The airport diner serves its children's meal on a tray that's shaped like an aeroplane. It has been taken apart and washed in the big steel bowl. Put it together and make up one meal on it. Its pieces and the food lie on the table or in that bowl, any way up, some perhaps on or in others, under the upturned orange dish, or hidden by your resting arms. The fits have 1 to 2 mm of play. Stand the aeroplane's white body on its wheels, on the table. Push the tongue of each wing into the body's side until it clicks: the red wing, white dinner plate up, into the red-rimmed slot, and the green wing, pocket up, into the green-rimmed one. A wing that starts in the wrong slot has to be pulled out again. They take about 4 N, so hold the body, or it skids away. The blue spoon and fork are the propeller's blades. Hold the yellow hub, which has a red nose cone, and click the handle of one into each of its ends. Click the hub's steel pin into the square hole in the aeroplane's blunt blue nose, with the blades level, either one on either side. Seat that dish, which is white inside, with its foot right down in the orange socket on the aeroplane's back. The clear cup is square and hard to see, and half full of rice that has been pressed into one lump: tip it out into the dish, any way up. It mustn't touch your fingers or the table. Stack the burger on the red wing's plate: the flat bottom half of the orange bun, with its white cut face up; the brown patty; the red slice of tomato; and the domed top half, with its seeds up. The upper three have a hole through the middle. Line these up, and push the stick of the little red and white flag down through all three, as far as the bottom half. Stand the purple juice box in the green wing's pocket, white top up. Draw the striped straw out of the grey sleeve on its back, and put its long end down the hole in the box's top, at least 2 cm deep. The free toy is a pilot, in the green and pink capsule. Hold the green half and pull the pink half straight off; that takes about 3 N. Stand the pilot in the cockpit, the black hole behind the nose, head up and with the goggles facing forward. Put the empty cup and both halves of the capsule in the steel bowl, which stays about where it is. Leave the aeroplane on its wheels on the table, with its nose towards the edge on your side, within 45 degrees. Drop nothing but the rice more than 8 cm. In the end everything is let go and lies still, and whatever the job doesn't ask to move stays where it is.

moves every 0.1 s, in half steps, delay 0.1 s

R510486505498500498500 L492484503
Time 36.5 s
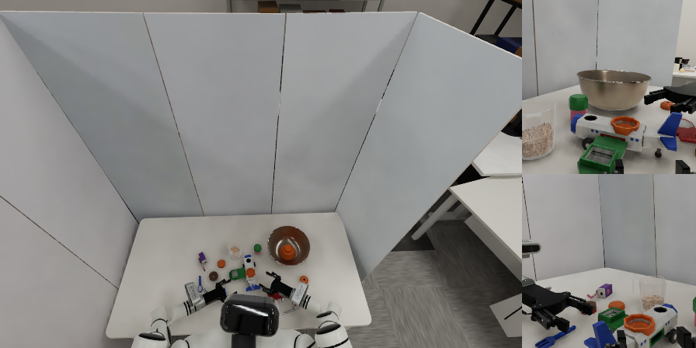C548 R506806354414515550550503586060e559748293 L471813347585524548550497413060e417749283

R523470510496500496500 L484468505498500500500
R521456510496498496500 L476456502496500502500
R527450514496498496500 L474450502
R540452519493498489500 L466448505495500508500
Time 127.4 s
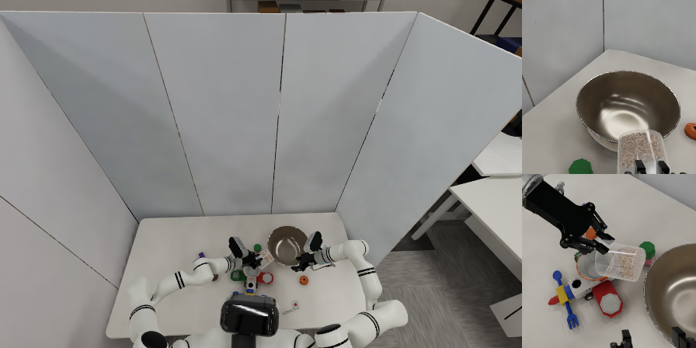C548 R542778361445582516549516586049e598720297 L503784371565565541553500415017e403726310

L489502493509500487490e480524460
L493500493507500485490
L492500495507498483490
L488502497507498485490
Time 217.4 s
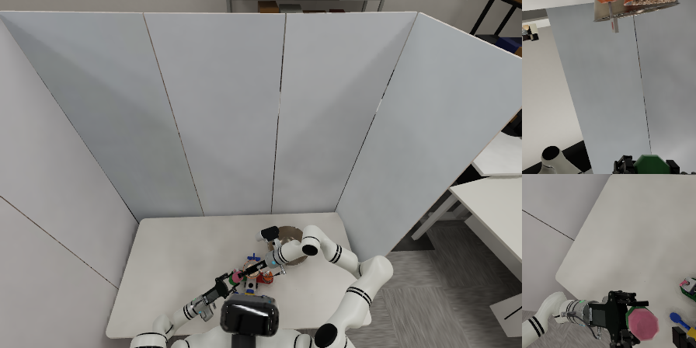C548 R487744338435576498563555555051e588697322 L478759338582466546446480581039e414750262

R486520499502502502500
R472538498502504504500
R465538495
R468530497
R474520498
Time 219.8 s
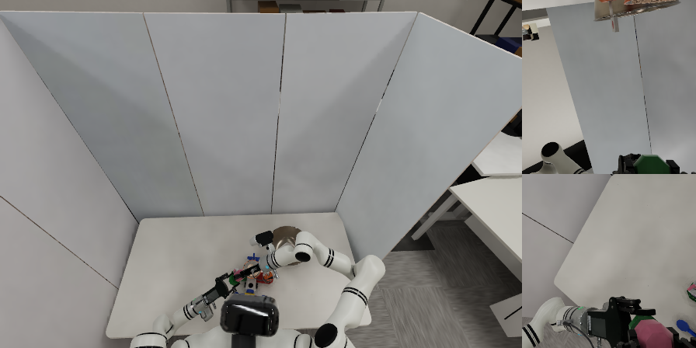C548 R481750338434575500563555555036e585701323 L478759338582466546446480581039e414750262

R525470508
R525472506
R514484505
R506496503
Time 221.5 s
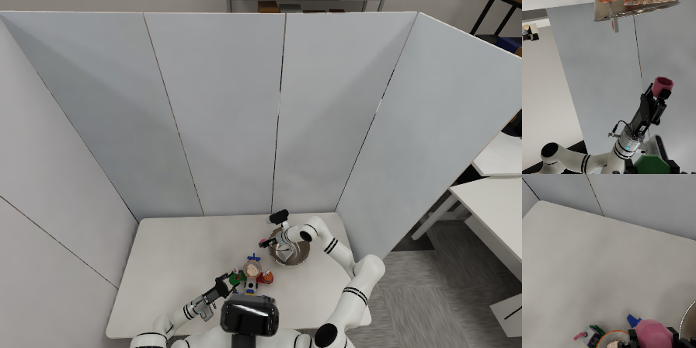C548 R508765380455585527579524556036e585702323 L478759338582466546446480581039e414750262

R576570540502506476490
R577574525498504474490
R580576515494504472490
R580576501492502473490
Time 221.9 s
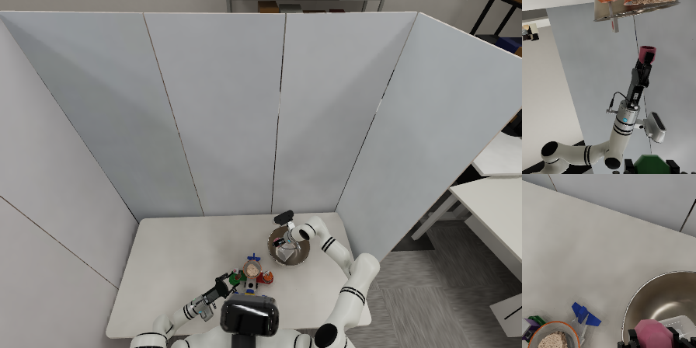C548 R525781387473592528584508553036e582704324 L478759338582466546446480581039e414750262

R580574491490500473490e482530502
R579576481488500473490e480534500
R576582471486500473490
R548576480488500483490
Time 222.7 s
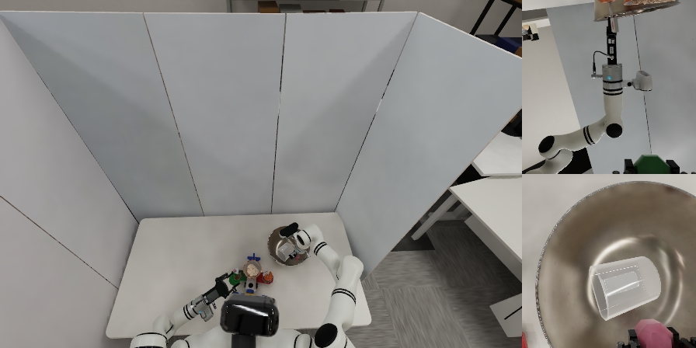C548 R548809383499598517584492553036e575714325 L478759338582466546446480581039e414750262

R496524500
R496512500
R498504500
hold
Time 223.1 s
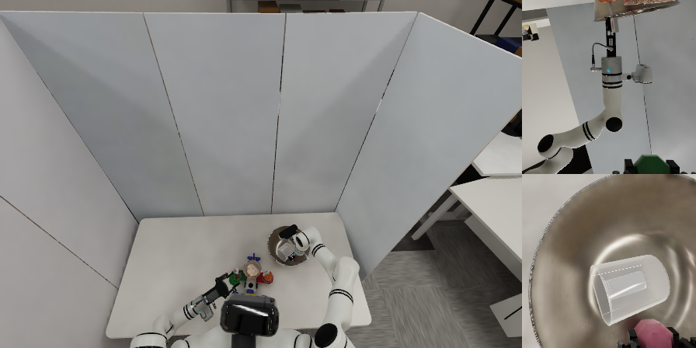C548 R547813383499599517585492553036e572716325 L478759338582466546446480581039e414750262

hold
R500500500500500500515
R500500500500500500515
R500500500500500500512
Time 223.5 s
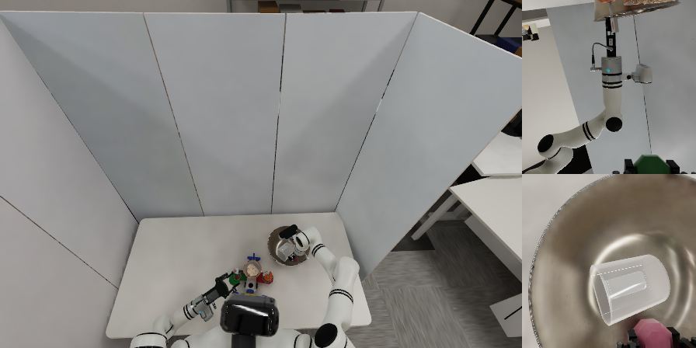C548 R547813383499599517585492553042e572716325 L478759338582466546446480581039e414750262

hold
hold
hold
R500488498 L506506503492504499490
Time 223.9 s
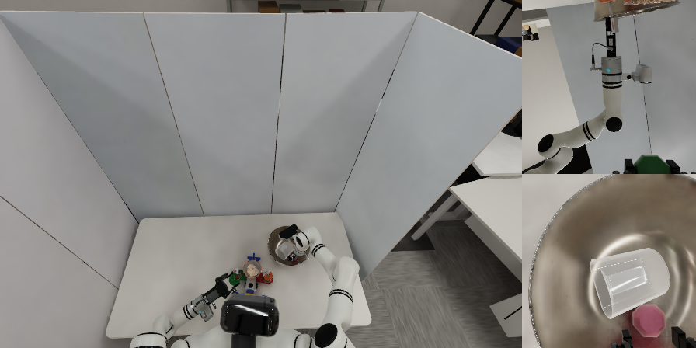C548 R547813383499599517585492553049e573716325 L478759338582466546446480581039e414750262

R500474496 L515512509482510496490
R504458496 L521512510479512494490
R505450493 L521514510481512494490
R503450492 L517510507486510495490
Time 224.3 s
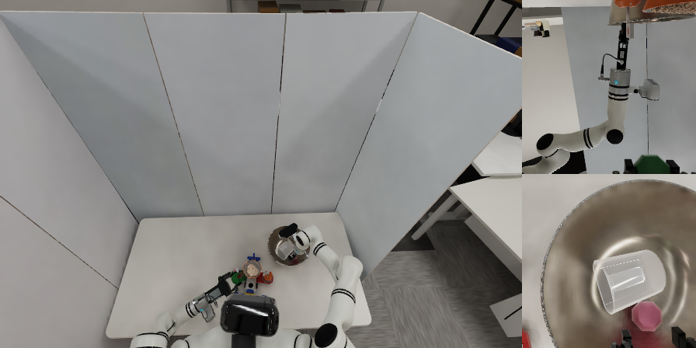C548 R547808382499599517584492553049e575713325 L481761339584469545450492586039e413750264

R501452490498500502500 L512504505492508497490e485496517
R476442476493500509483 L506502503e485496511
R453430466489502515483 L498502504
R432424456486500519488e504484504
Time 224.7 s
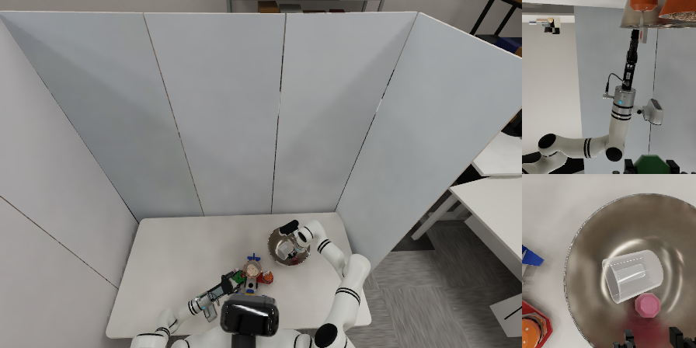C548 R543797378494599514585498553040e579709325 L483762340585469543454497589039e412750268

R429426450484500521500e498490504
R423430445482500522500
R423428445482500522500
R419426447482500524500
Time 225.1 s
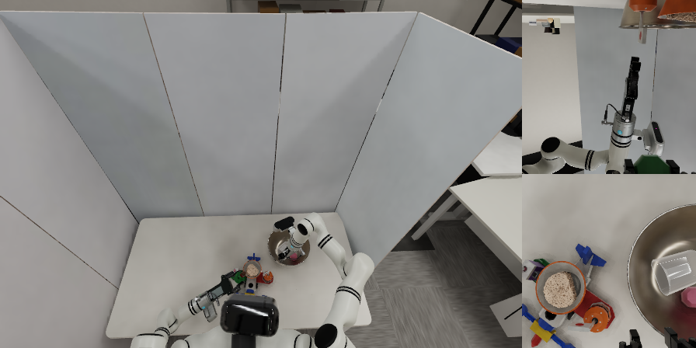C548 R527781368478598502584518551032e579706326 L483762340585470543454498589039e412750268

R421426447482500524500 Le486494501
R421426447484500523500 Le484494501
R421426447484500521500 L496502502
R423426445482500522500e477506510
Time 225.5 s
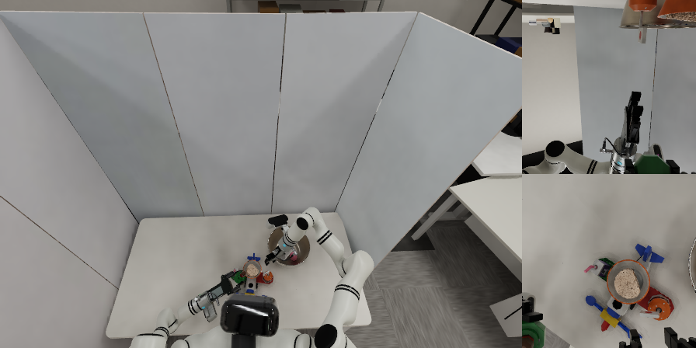C548 R513768358464593491580536547032e577703328 L483762340585469543454497589039e410749269

R419426445482498524500e475512508
R431442448484498520500
R442450459487498517500
R459464471491498513500
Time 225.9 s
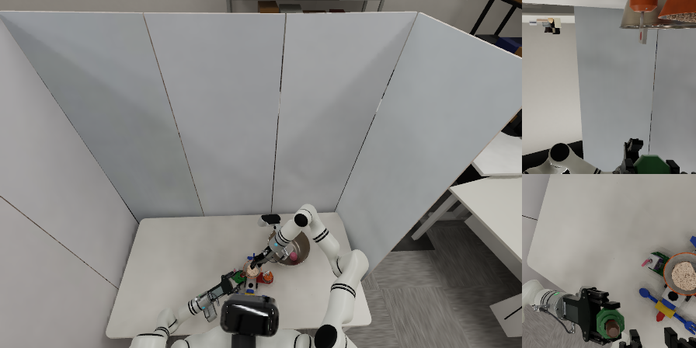C548 R496752347448583480573555541032e573704330 L483762340585469543454498589039e410749269

R472474478495498508500
R485486487 Le488496499
R493494495 Le488496499
hold
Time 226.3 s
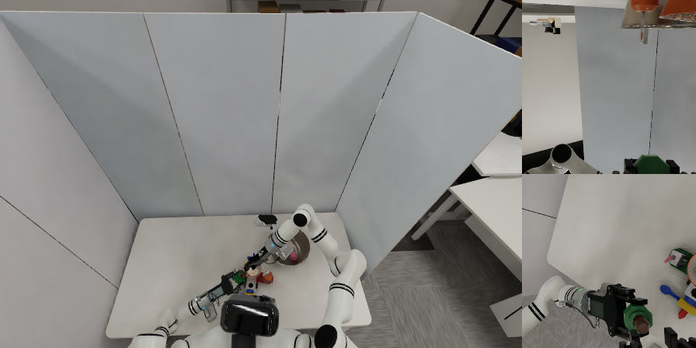C548 R491748344445580477570560539032e571704330 L483762340585469543454497589039e409749269

hold
hold
hold
hold
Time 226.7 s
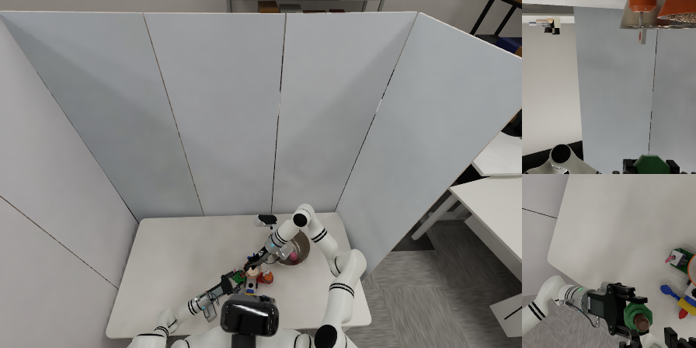C548 R491748344444580477570560539032e571704330 L483763340585470543454498589039e409749269

hold
hold
R486518495496500500500
R471538490492500501500
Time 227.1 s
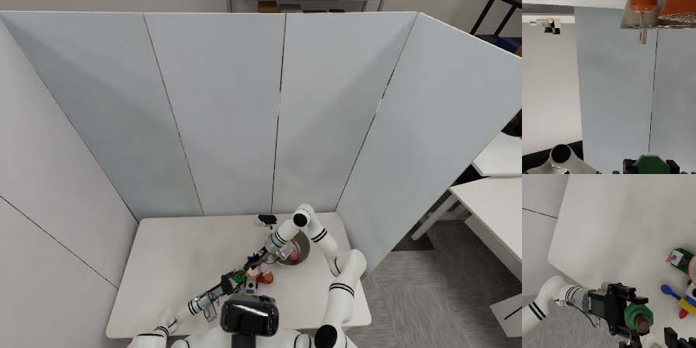C548 R490748343444580476569560539032e571705330 L483763340585470543454498589039e409749269

R469544489
R473538488
R483528491
R490520495
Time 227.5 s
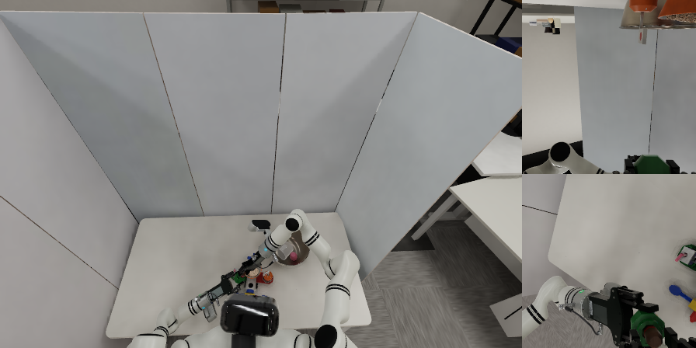C548 R484755341444579474569562538032e567709330 L483763340585470543454498589039e409749269

R496512498
R500508500
R502504500500500498468
R502504500500500498468
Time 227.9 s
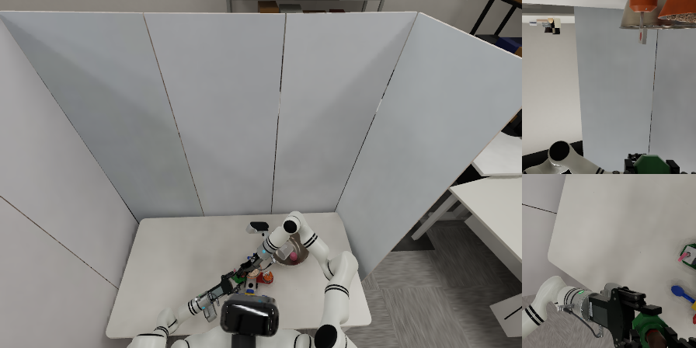C548 R483757341444579474569562538026e567710330 L483763340585470543454498589039e409749269

R502504502500500498481
R502504502500502498484
R502502500502500500484
R502502500502500500484
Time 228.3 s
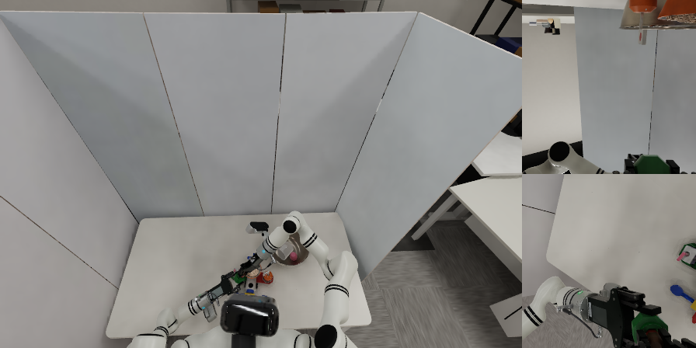C548 R483757341444579474570561537018e567710330 L483763340585470543454498589039e409749269

hold
hold
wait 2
R508490505
R515478509
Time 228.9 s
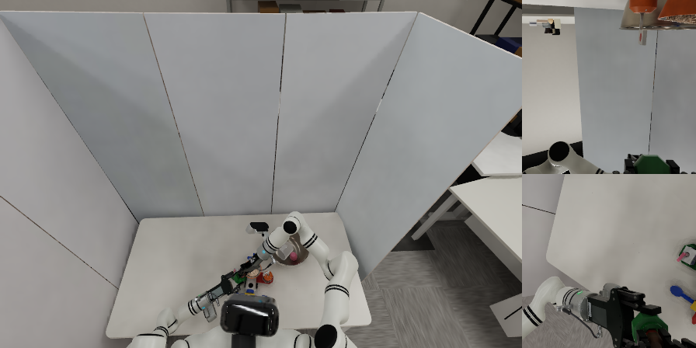C548 R484757341444579474570561538018e567710330 L483763340585470543454498589039e409749269

R523466512
R525460512
R521484514501506494490
R515510515503512486490
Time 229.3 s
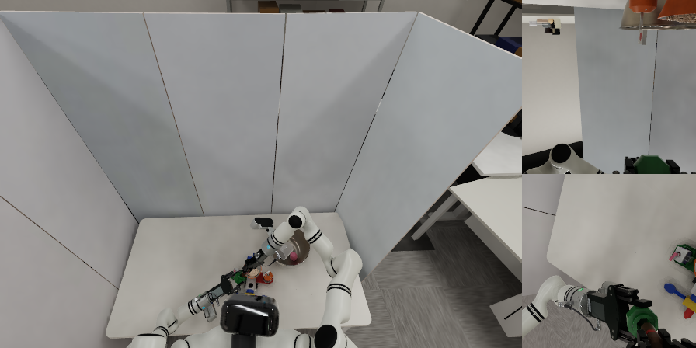C548 R488752343445580475571560537017e569706330 L483763340585470543454498589039e409749270

R509556511506522473490 L496502496511504507490
R501588512507530465490 L492504495521508516490
R495598508507528463490 L484510495530510523490
R493596509509528465490e442530505 L481512494536514527490
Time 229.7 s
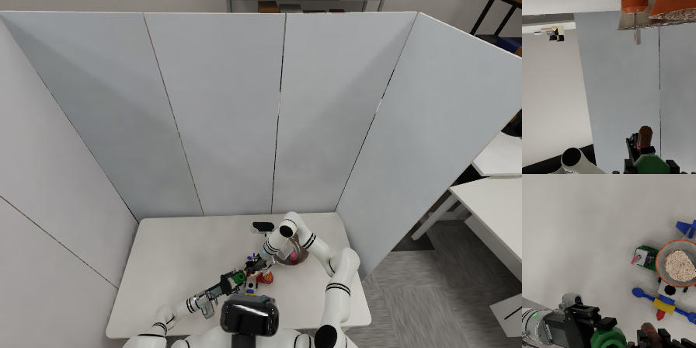C548 R492766346461591486588541522017e566707331 L482763339589471537458484589039e407748273

R491596509509528465490e430534502 L479514494538516527490
R492600503505528463490 L479512494538516527490
R490600503505528463490 L477512494538516527490
R488600503507528465490 L474514496538516527490
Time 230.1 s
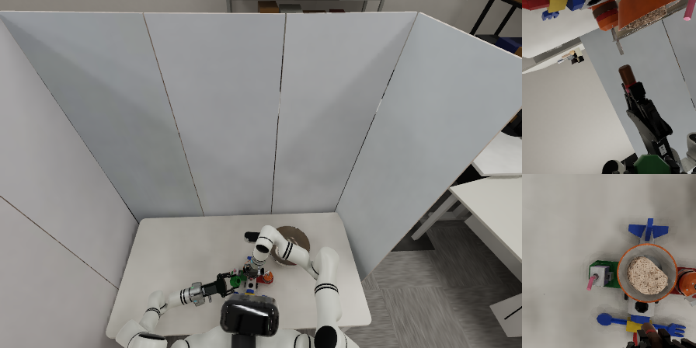C548 R493787349487599498599513501017e553712332 L478765337596481520473452584039e403743284

R486576499504516480490 L472514500538516527490
R485552493499502494490 L472512500540516527490
R494534497 L470512501538516527490
R496524496 L468512501538516527490
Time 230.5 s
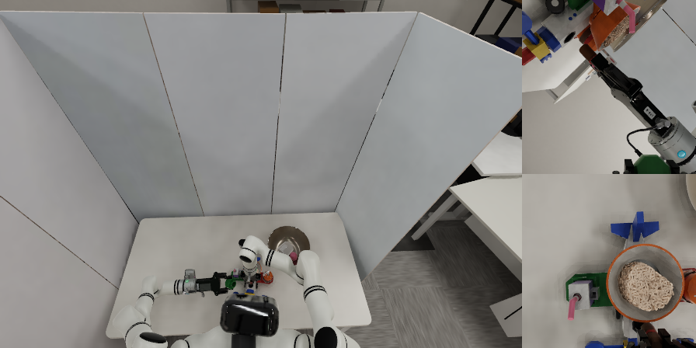C548 R492801349500600501600500491017e541716330 L473768337600496505493426567039e399737293

R496512496 L466512501540518525490
R496504496 L464512503538518525490
R496502498 L464512507538518527490
R496500498 L462510507540518527490
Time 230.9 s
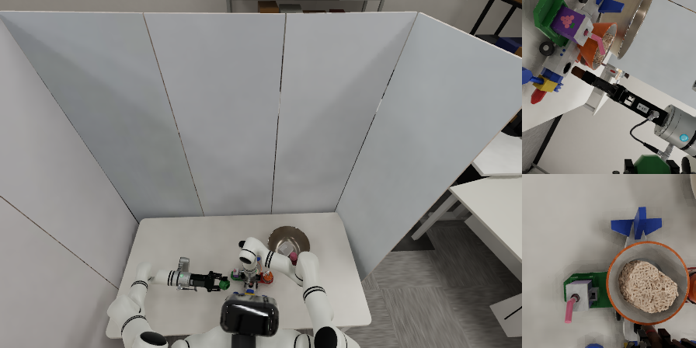C548 R492804349500600501600500491017e540717329 L466770337599513493515411542039e395730299

R496500498 L461508509538518525490
L457510510538518525490
L463508511534516521490
L469506509528512520490
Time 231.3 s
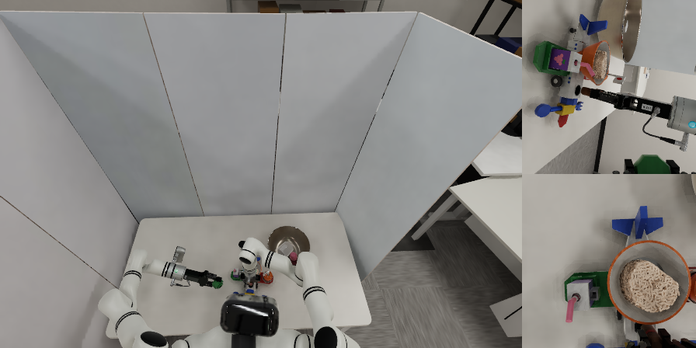C548 R491804349500600500600500491017e540717329 L459771338594532487534407512039e390723302

L476504506519508514490
Re501488506 L480504506513504509490
Re501488506 L488506503507502505490
R500498504 L494502503
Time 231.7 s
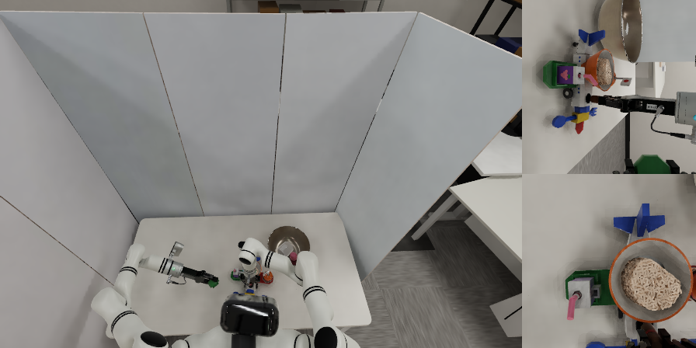C548 R491804348499600500600501491017e540716329 L455772339590541486541409498039e387719301

L496502502
hold
hold
hold
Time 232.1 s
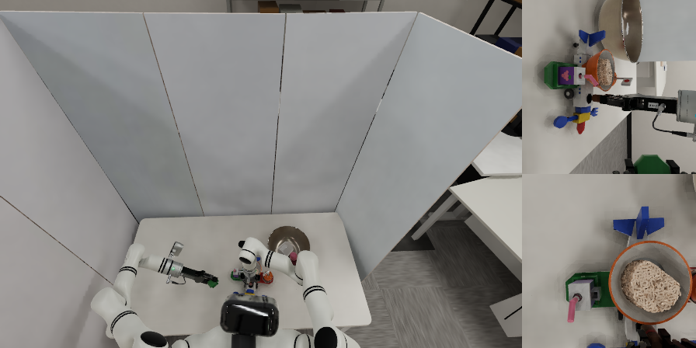C548 R491804349499600500600501491017e540716330 L455772339590542486542409497039e387719301

hold
hold
hold
R500508500498502502490
R500514500494504505490
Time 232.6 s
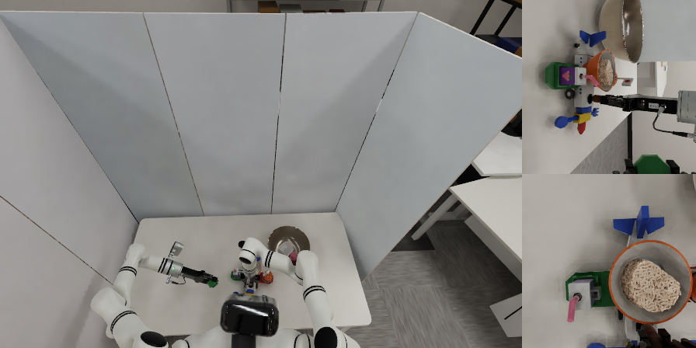C548 R491804349499600500600501491017e540716330 L455772339590542486542409497039e387719301

R502518498494504503490
R498516496
R495516494
R495518494
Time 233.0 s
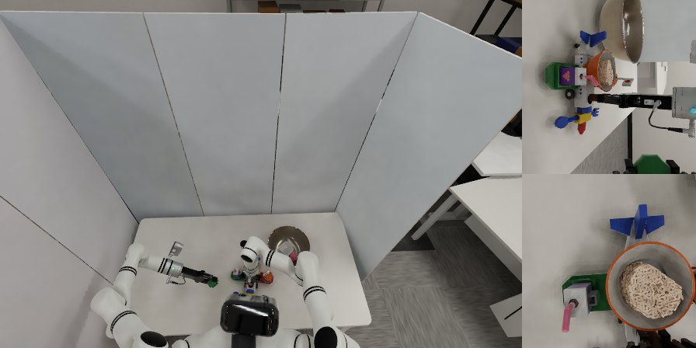C548 R491806349498600498599502489017e540717329 L455772339590542486542409497039e387719301

R495518494
R495522492
R497526492
R499516492
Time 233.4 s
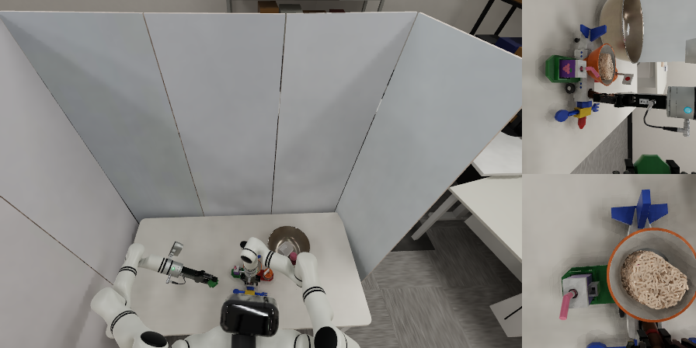C548 R491809349498600498599502489017e540717329 L455772340590542486542409497039e387719301

R500506496
R500502498e500492504
R500502498e500492504
hold
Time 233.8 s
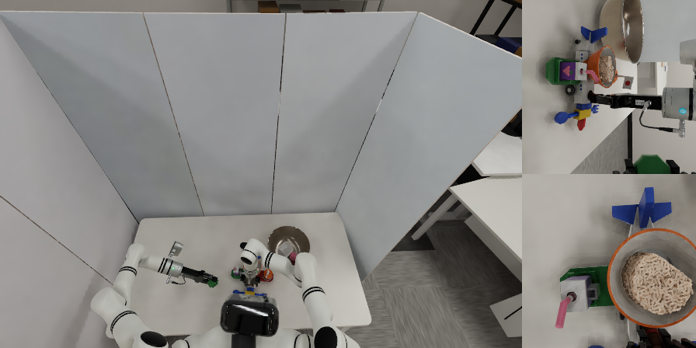C548 R491810349498600498599502489017e540718329 L455772340590542486542409497039e387719301

hold
hold
R500502498500500500515
R500502498500500500516
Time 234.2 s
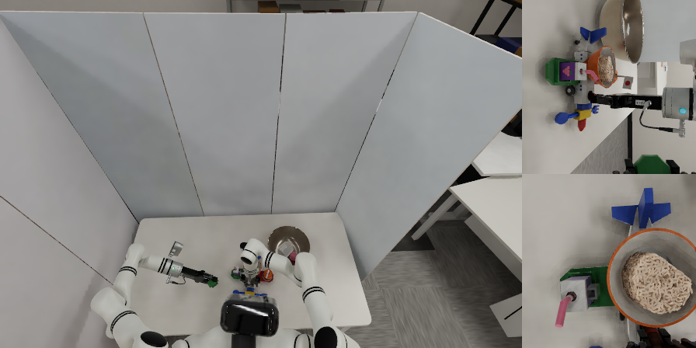C548 R491810349498600498599502489017e540717329 L455772340590542486542409497039e387719301

R500500498500500500513
hold
hold
hold
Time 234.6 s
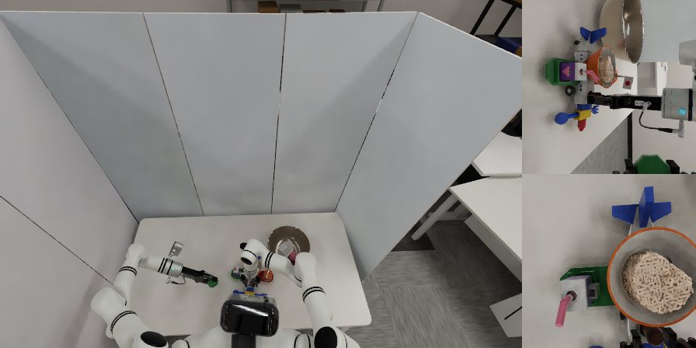C548 R491810349498600498599502489031e540717329 L455772340590542486542409497039e387719301

hold
R502486502
R502474502
R500460504
R500452502
R502450504504496504500
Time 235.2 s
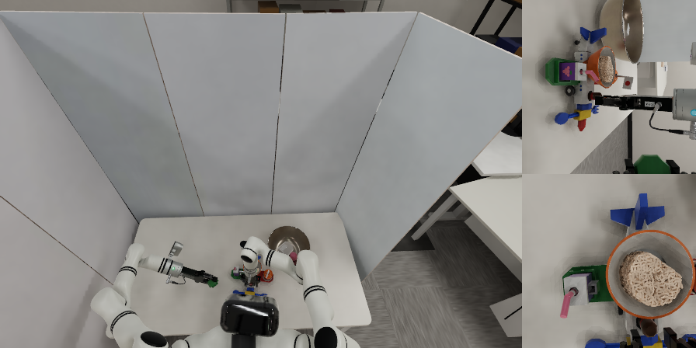C548 R491804348498600498599502489031e542715330 L455772340590542486542409497039e387719301

R506450503507492505500
R514456503511484511524
R516460503516478517524
R522464502522474520515
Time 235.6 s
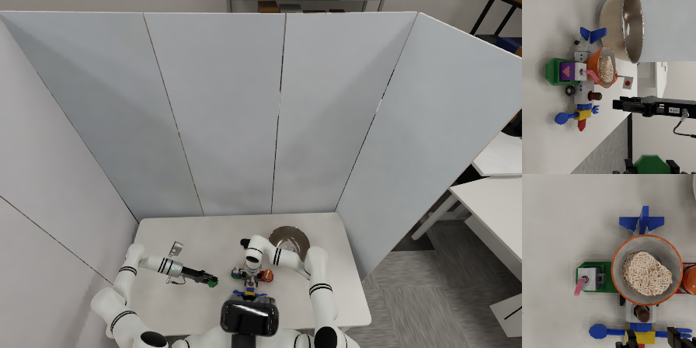C548 R492795348491600503600509499045e550712332 L455772340590542486542409497039e387719301

R526464502526470524500
R528464502526468524500
R530464503526468524500
R528464502526468526500e609514438
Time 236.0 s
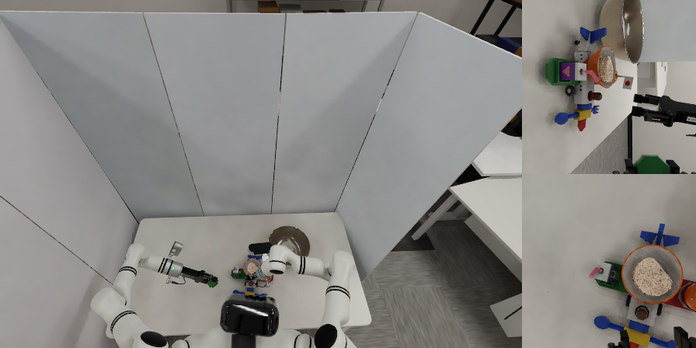C548 R495787347471595516594524526054e571712327 L455772340590542486542409497039e387719301

R528464502526470526500e608512424
R530468497524470526500 L533508507500500504490
R530466499524470526500 L563516512503502506490
R528472500520478520500 L596522514503506508490
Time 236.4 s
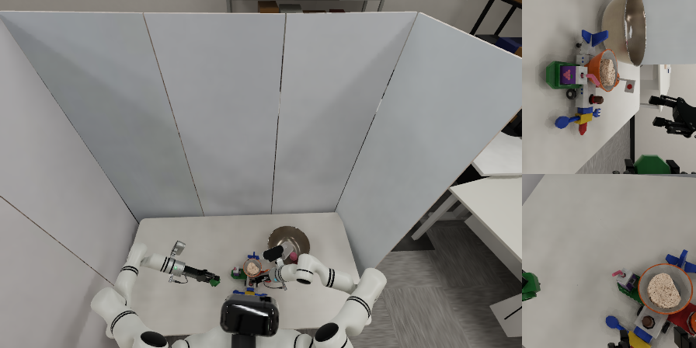C548 R499779346448583522577533555054e591713313 L459773341589544487544410497039e388719302

R524476500516482517500 L612528518503506512490
R516482499511486513500 L622526521505508510490
R514488505507494509500 L620528522505508510490
R506494503 L606522517505506510490
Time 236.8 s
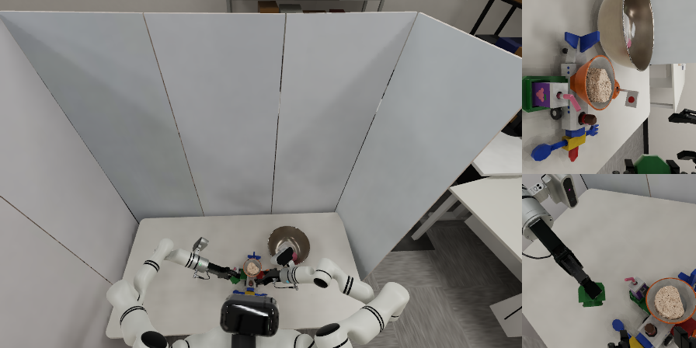C548 R502774345436574523564534569054e602709302 L480779346584551485551414493039e396722309

R504498504 L589518512505506508490
L563514507502506504490
L544510502500504504490
L522506500
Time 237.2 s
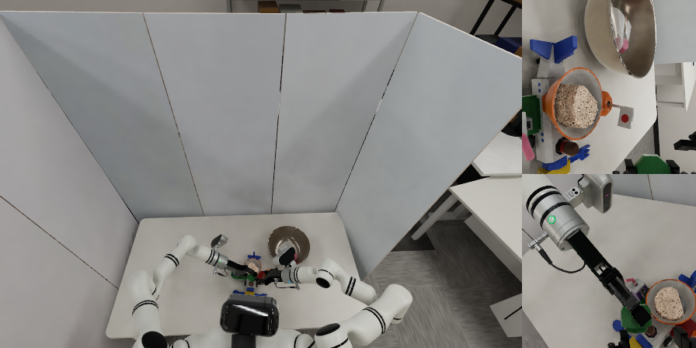C548 R503774345435573523563535569054e603709300 L496782349581556484555417490039e406722315

L510502497
hold
L500502496
hold
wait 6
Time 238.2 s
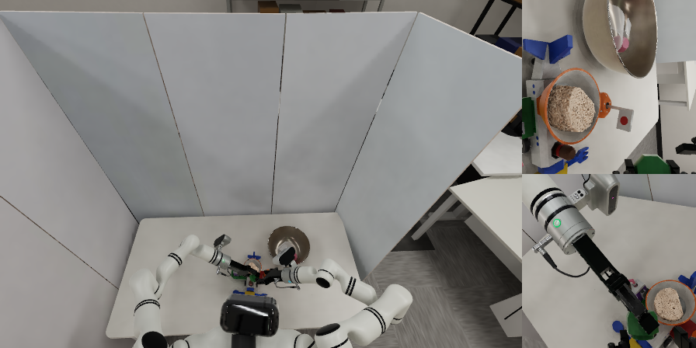C548 R503774345435573523563534569054e602709300 L498783349581557484556418489039e408722316

R482518506
R467536511498502502500
R459538510
R463532509
R472520504
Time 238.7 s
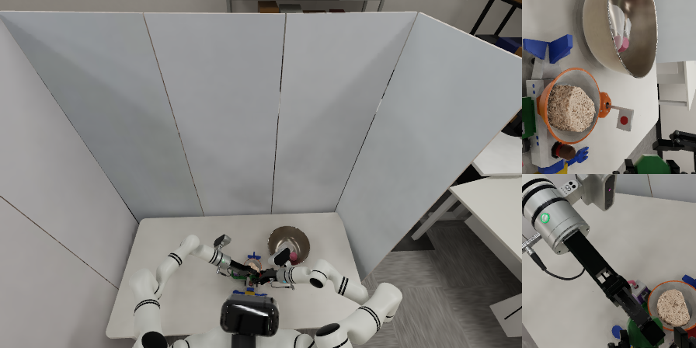C548 R498781348435572523564535568054e598715303 L498783349581557484556418489039e408722316

R480514502
R488508501
R494504501
R498502500500500500469
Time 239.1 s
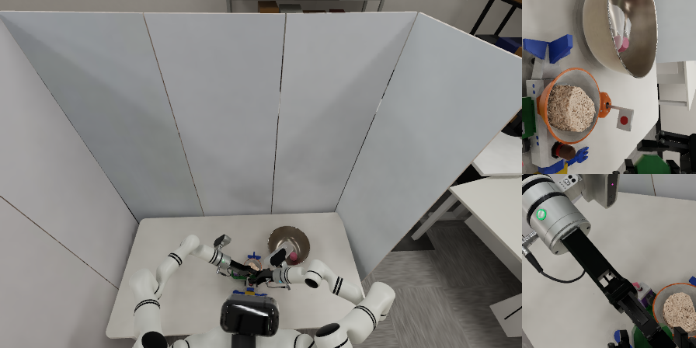C548 R495783348435572523564536569054e596718304 L498783349581557484556418489039e408722316

R498502500500500498469
R498502498500500500479
R500502498500498500484
R500502498500500500484
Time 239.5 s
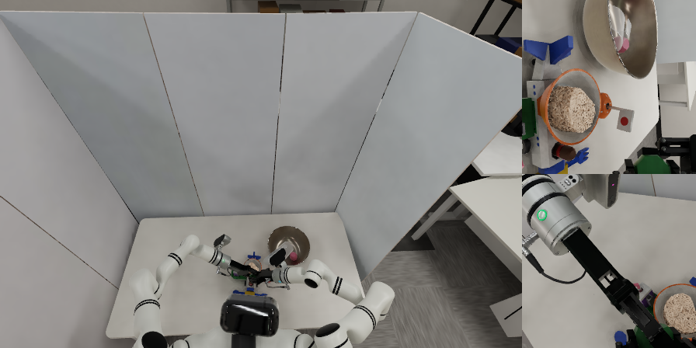C548 R495783348435572523563536569039e595718304 L498783349581557484556418489039e408722316

R500500500500500498484
hold
hold
hold
